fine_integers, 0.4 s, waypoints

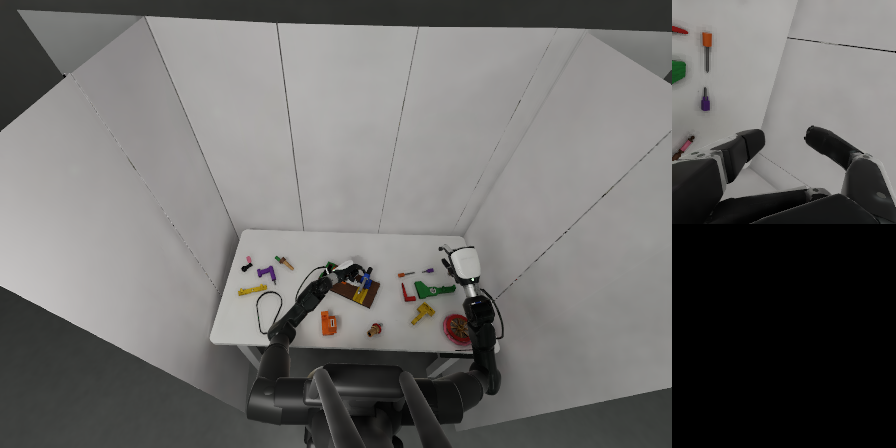R 462 -342 347, 73 17 -67, 61 28 74, 29, tips -8 124 177, -6 176 177, -9 119 108, -35 125 113, -59 129 105. L 506 -87 64, -34 -79 -51, 90 -42 6, 28, tips 8 125 180, 8 175 179, 12 121 112, 39 124 115, 64 129 106. Camera -107 55 1200, 64 -1 -77, 1 -100 1
46238,-34202,34735,13967,20200,8166,2924,-839,12449,17695,-646,17566,17743,-893,11880,10849,-3455,12507,11298,-5865,12877,10539,50563,-8681,6378,19785,12079,-10781,2755,776,12462,18033,780,17530,17860,1177,12141,11200,3888,12443,11517,6396,12907,10577

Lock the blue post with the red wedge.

46233,-34175,34742,13960,20203,8172,3386,-827,12506,17682,-640,17528,17734,-892,11881,10844,-3454,12507,11293,-5865,12877,10539,51176,-8001,7009,19716,11942,-10734,3366,765,12543,18012,770,17456,17844,1177,12141,11200,3888,12443,11516,6395,12907,10576
